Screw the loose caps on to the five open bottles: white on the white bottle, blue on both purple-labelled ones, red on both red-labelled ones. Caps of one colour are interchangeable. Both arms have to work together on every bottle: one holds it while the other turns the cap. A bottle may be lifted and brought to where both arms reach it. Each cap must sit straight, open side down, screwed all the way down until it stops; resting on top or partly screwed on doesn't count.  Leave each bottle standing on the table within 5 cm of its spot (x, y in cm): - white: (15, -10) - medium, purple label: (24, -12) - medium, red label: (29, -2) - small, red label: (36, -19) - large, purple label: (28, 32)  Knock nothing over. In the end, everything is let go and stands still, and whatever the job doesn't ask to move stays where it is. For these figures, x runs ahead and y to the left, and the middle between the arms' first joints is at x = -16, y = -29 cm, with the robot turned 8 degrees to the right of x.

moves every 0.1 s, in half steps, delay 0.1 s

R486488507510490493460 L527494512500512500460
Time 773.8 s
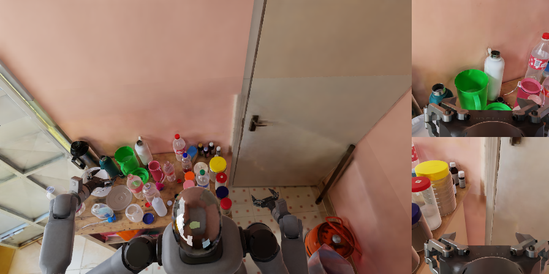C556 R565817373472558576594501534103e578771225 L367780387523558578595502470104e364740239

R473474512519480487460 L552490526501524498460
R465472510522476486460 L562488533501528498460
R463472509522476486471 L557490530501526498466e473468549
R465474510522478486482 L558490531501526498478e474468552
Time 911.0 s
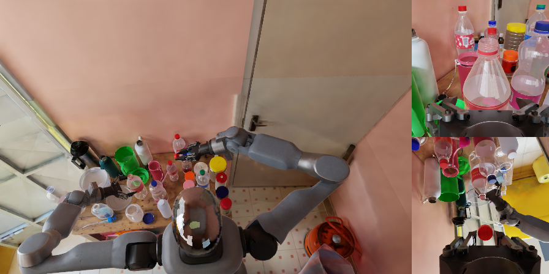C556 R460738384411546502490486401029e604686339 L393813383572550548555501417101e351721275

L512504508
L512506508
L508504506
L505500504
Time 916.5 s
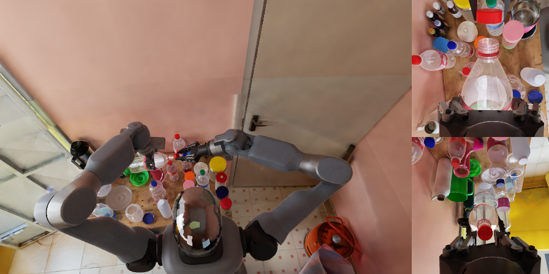C556 R460737384414550510489500401029e604684336 L433758388502599516497516401078e404649296

hold
R493504501
R488508501
R488508501
R490504502
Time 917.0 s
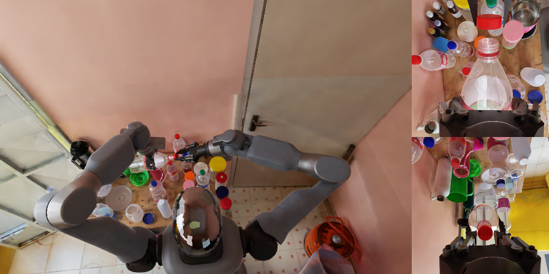C556 R459738384414550509489500401029e603683338 L433758388502599516497516401078e404649296

R488504501
R488504501
R488504501
R493502501
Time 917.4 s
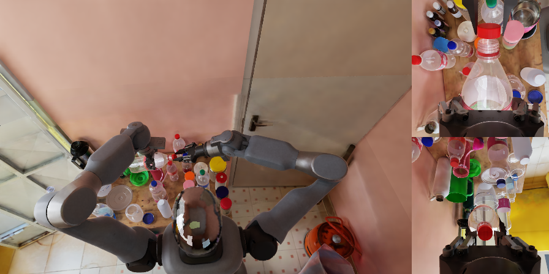C556 R457740385414551509489500401029e601683339 L433758388502599516497516401078e404649296

hold
hold
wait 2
R496498500
R493502501
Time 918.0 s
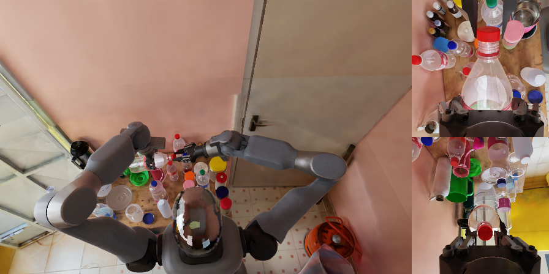C556 R456740385414550510489500401029e600683340 L433758388502599516497516401078e404649296

R491504500
R490506502
R488506501
R488506501
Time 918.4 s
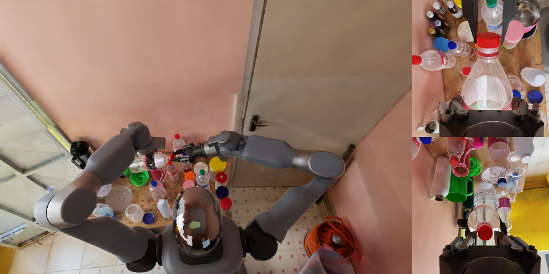C556 R454741385414550510489500401029e599682341 L433758388501599516497516401078e404649296

R493504501
R496502498 L507498499
L507498499
L507498499
L508498497
L508498497
L508498497
L508500497
L508500497
L508500497
L507500499
L507498499
L508498497
L508500497
R498502499459524503490 L507500499
R498504499420546507490 L509500500
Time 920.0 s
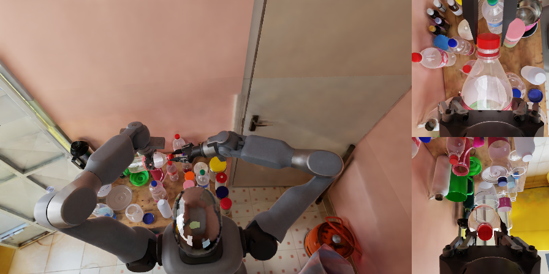C556 R453741385414550510485493401029e598682342 L431758388501599516498516401078e404649296

R499504497410552509490 L510498498
R501502498410552509490 L510498498
R501504498450528504490 L510500498
R501502498491504500490 L509500500
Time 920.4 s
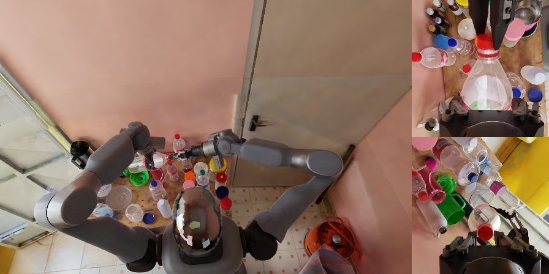C556 R453741385414550510457438435029e598683342 L431758388500599516498516401078e404649296

L509498500
L509498500
L509500500
L507500499
R499504497 L507500499
R499504497 L509498500
L509498500
L507500499
L507500499
L509498500
L509498500
R499502497459524503490 L507500499
R499502497417546508490 L507500499
R499504497408552509490 L507498499
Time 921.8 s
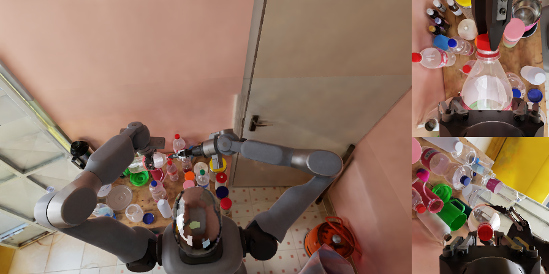C556 R453742384414550509450420468029e598682342 L432758388501599516498516401078e404649296

R500502500410554509490 L504500500
R501502498452530504490
R501502498491504500490
hold
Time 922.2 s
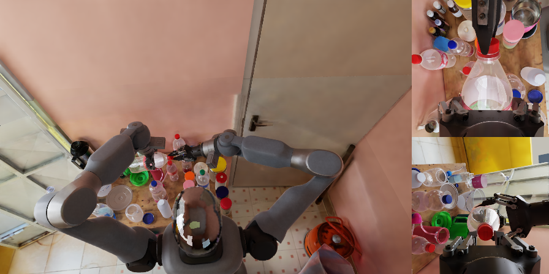C556 R453741384414550509451414513029e597680342 L432758388501599516497516401078e404649296

hold
hold
R501502498466520502490
R500502500429540507490
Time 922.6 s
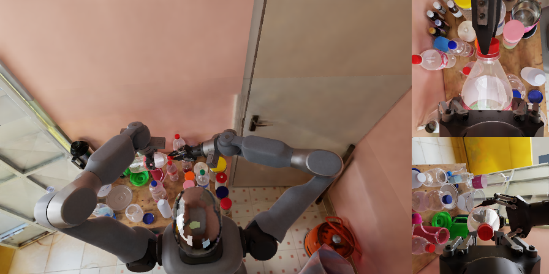C556 R453741384414550509452414519029e597681342 L433758388501599516497516401078e404649296

R500502500422546508490
R500502500422546508490
R500502500422546508490
R500502500422546508490
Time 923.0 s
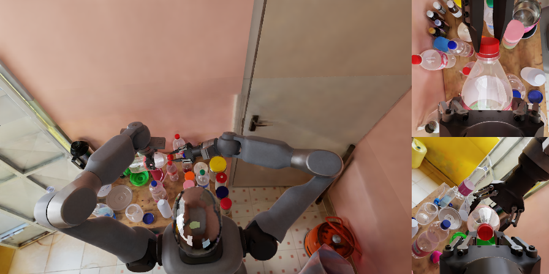C556 R453741383414550509474441577029e598681342 L433758388501599516497516401078e404649296

R500500500422546508490
R500500500422546508490
R500500500421546510490
R500500500421546510490e510522507
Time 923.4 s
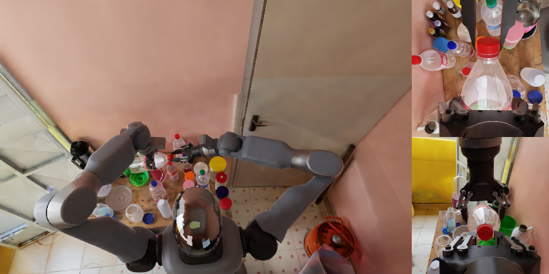C556 R452741383414550509508497600029e599684343 L433758388502599516497516401078e404649296

R502500501456526504490
R502500501491506500490
hold
hold
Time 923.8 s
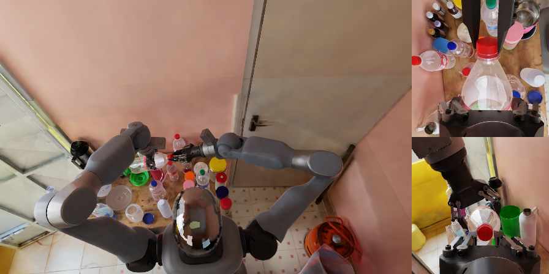C556 R452740384414550509523523594029e600686344 L433758388502599516497516401078e404649296

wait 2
R502502501500500500516
R502502501500500500516
R500500500500500500513
hold
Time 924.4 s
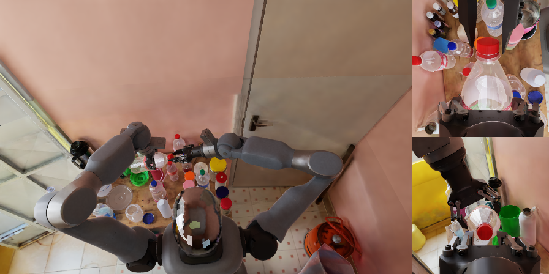C556 R452741384414550509524523594041e600686344 L433758388502599516497516401078e404649296

hold
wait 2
R508478497506496487500 L482510501
R517458497514492474500 L466518502
R516454503526490477500 L463524499496500489490
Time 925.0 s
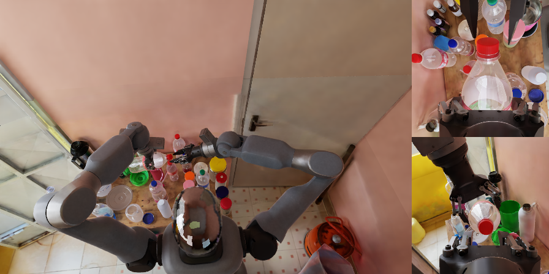C556 R454739383418556508523520595044e599683342 L430759388501599517497517401078e402650296

R517478506531488481500e482444463 L469528495496500480490
R519500502532488484500e487450461 L469526495497498477490
R518504504535490485500 L475522493496500476490
R519510498533488486500 L477520494496500474490
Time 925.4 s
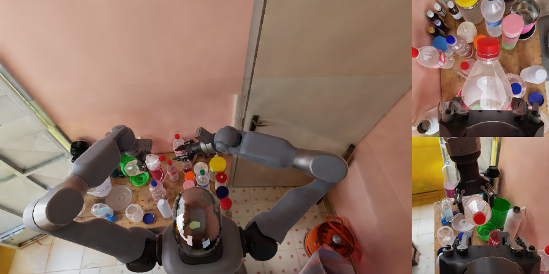C556 R458736384425564516516495599044e596674336 L424763388514598515499515401078e392655295

R519510498532486488500 L474520495496500474490
R518508499532488488500e499474464 L475520493496500474490
R519510498532488488500e493468462 L474520495496500476490
R519510498534488487500 L474520495496500476490e442554493
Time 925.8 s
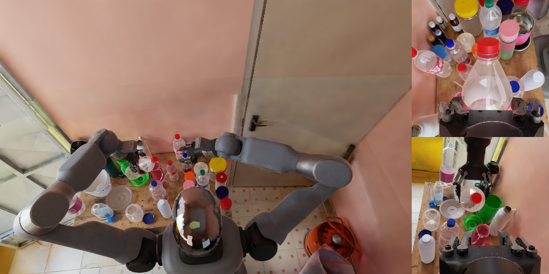C556 R462738384429566525506470595044e597671331 L419767386532594512501513401078e380664293

R520512500533488486500 L474520495496498474490e443558494
R517510497533488486500 L474520495496498474490
R519508498533488486500 L474520495496500474490
R518508495532486488500 L474520495496500474490
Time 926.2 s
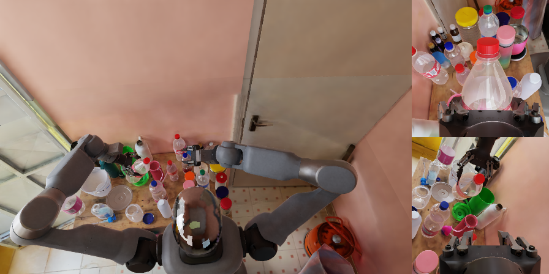C556 R466740384433565536493447585044e597668325 L414771385549587510503510401078e370675292

R519508498532486488500 L471520496496498474490
R519510498532486488500e507494475 L473518496496498474490
R519508498532484488500e509496476 L471520496496500476490
R521510497530484487500 L471522496497500477490
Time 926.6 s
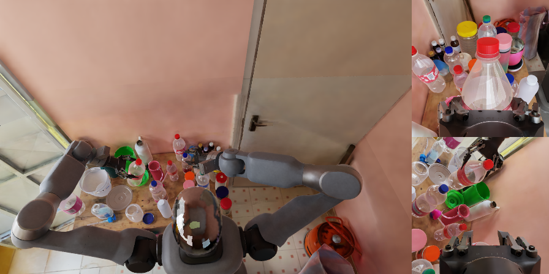C556 R470742385435561545478428565044e599668320 L408775384566575508505506400078e362686293

R521508497529484489500 L472520498498498475490
R521506497530482492500 L473524496496498474490
R523506497528480491500 L471528496496500476490e487540525
R526506496527480490500 L473536496497500479490e489538528
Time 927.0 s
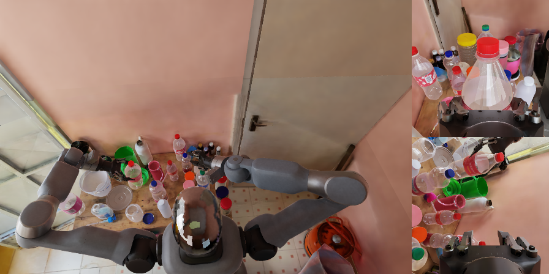C556 R474743385433556550466418546044e603669317 L403778383577564507506504400078e358695295

R525504498528480491500 L473542496498498481490
R525506498528478491500 L480546495499498484490
R525504498526478492500 L484546497499500488490
R527502499523478493500 L488546497498500490490
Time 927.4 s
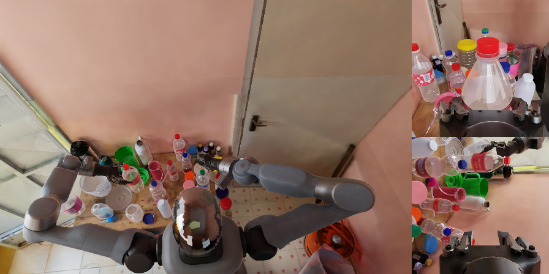C556 R479744385429550550454414521044e610675312 L399786382585553507506502400078e356703301

R527502499524476491500e543554478 L492548498498500495490e494538517
R528500502524476491500e542558480 L495550498e494538513
R527498504525474494500 L498546499
R529498504525474494500 L499546497
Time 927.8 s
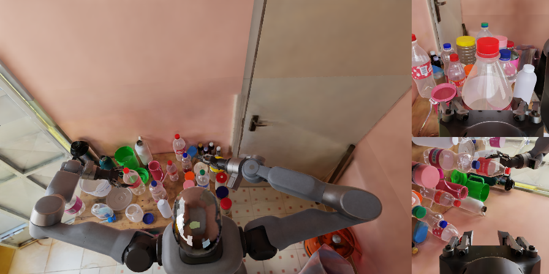C556 R484745384423546544447416495044e617686308 L398796382586550506506501400078e356709305

R529498504523476493500 L501546498
R529496504523476493500 L502546501e497534512
R526496505520478494500 L500542500e495538506
R518496508512488497500 L500528500
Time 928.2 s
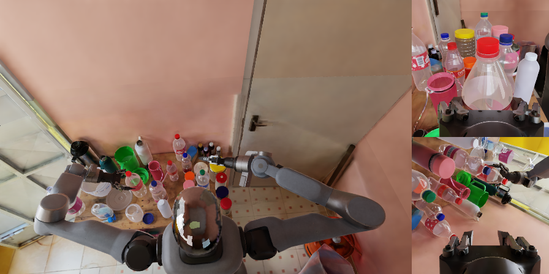C556 R490745384418544536445422469044e623696304 L398805382586551506506501400078e356714308

R517496506512488497500 L500524500
R517498501515484496500 L500522500
R517498506512488497500 L501520498e496524498
R512498503508492497500 L500514500e494524493
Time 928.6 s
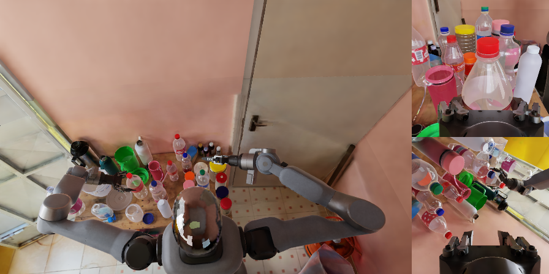C556 R493745384415543532447428456044e625702303 L398810382586551506506501400078e356717310

R512498503508490497500 L502512501
R513498501511488496500 L501512498
R515500505511490496500 L501512498
R514500502511488496500 L502512501
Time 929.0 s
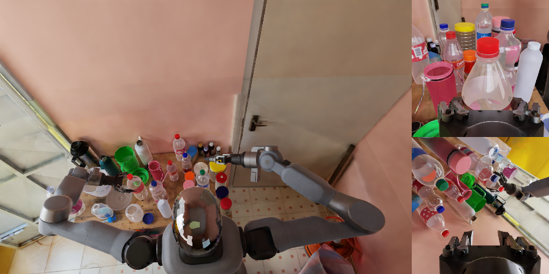C556 R496745385414543528449433446044e626705303 L398813382586550506506501400078e355720309

R510498502508492497500e497490497 L502510501e498520495
R505498504e497486497 L502504501e495518491
R503500503
hold
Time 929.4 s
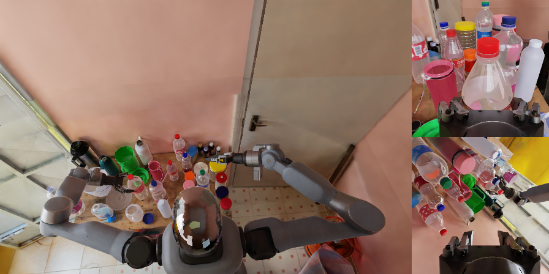C556 R497744385414543526451436441044e626704302 L398814382586550506506501400078e355722309

hold
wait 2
L499500497501500498525
L501500498501500498525
L500500500500500500520
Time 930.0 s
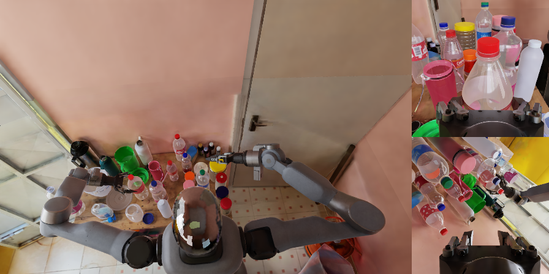C556 R497744385414543526450436441044e626704302 L398814382587550506506501400089e355722309

L499500502500500500506
hold
hold
hold
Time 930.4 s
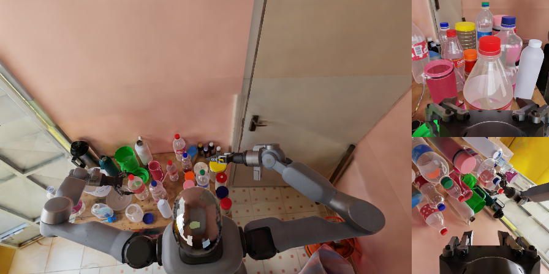C556 R497744385414543526450436441044e626704302 L397814382586550506507501400102e355722308

hold
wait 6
L481458502495496506500
L460416506490490513500
L457424507486484516500
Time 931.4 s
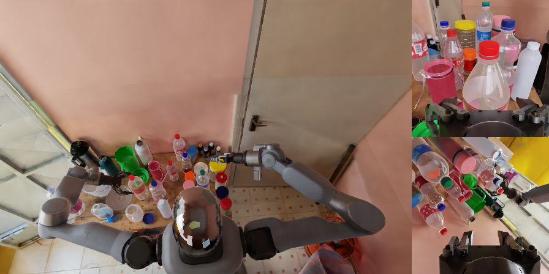C556 R497744385414543526450436441044e626704302 L395809382584553506508497400102e354721306

L467458496479482517500
L478484490481484513500
L487494494489488510500
L490504493489490510500
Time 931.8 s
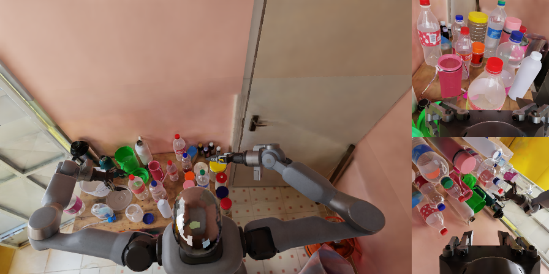C556 R497744385414543526450436441044e626704302 L388802381577563508521486403102e353717296

L492502494487490509500
L495500498494494504500
hold
hold
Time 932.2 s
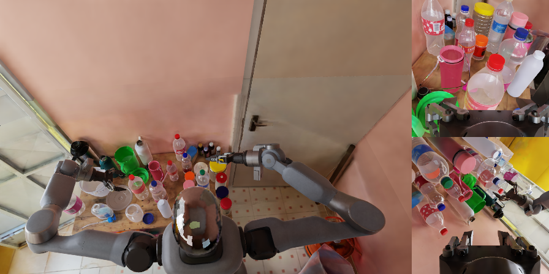C556 R497744385414543526450436441044e626704302 L386802380574567507526481405102e352716294

hold
hold
L490506493490492508460
L480508486476484518460
L479504488476480520460
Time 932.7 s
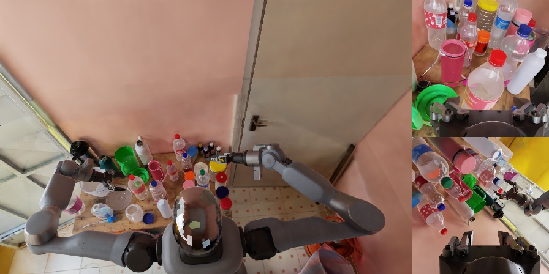C556 R497744385414543526450436441044e626704302 L384804379570571506532477408083e352716293

L479502488478480519468
L474502484479478517480
L473498488479478517490
L470496488479476517500e504474495
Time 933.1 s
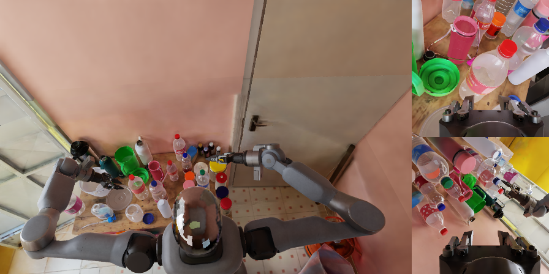C556 R497744385414543526450436441044e626704302 L378805376558581503550467420043e352715289

L468494488479476517500e506466496
L462490487480474519500
L460490486483474518500
L462488487485474518500e509462495
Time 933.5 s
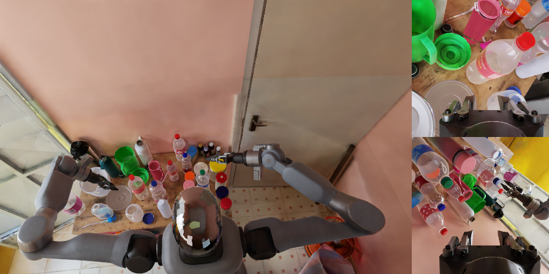C556 R497744385414543526450436441044e626704302 L369804372545589500571464439042e353708288

L460488486484472517500e519430511
L453482487485472519500
L449484486484472521500
L447484480484472521500e563382560
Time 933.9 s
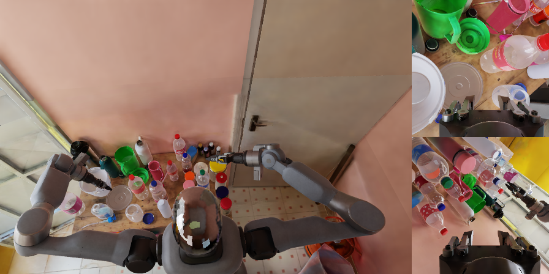C556 R497744385414543526450436441044e626704302 L362801370536593499584467458042e358696291

L446484479484470521500
L445494475482470520500
L448498479485470519500
L447506480487468518500
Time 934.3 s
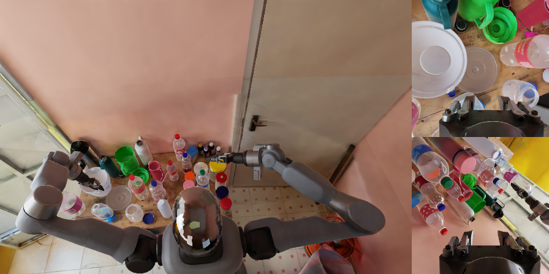C556 R497744385414543526450436441044e626704302 L351798367524597495595476481042e371677304

L450514479489468519500e564466576
L453530478491468520500e552482570
L459542479493468519500
L471552478496472514500
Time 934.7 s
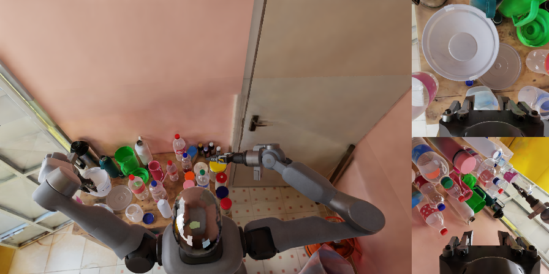C556 R497744385414543526450436441044e626704302 L341802365511599494599489506042e382671317

L482548485498478508500e518510543
L489542491499484506500e524510548
L490524489498492505500
L495520491500494504500
